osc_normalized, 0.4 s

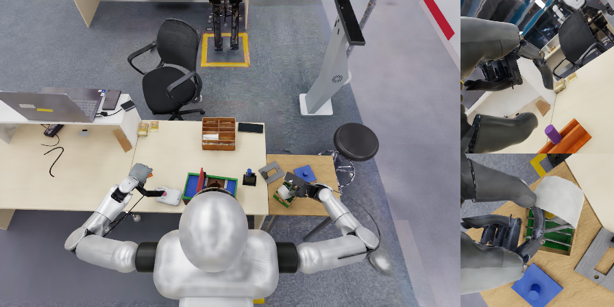R 354 -335 141, -40 63 -67, 84 -3 -54, 1, tips 40 135 90, 40 141 113, 15 109 55, -1 115 59, -24 114 57. L 429 384 166, 36 26 -90, -86 47 -21, 37, tips 42 -118 95, 44 -152 129, 17 -105 64, 1 -110 63, -23 -110 63. Camera -118 -38 1402, 48 0 -88, 1 -100 0

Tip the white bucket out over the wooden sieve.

[0.048, -0.030, 0.007, 0.245, 0.141, -0.207, 1.00, 0.000, 0.000, 0.000, 0.000, 0.000, 0.000, 0.000, 0.000, 0.000, 0.000, 0.000, 0.000, 0.000, 0.000, 0.000, 0.000, 0.000, 0.000, 0.000, 0.000, 0.000, 0.13, 0.000, 0.000, 0.000, 0.000, 0.000, 0.000, 0.000, 0.000, 0.000, 0.000, 0.000, 0.000, 0.000, 0.000, 0.000]
